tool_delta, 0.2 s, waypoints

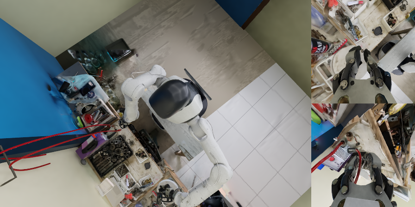R -292 1373 42, -46 84 -30, 88 47 -4, 32. L 45 1283 -434, -63 77 11, 6 -9 99, 6. Camera 1453, 0 99 17, 100 0 0

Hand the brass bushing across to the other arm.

R509490516507506502501 L485482498506494494494
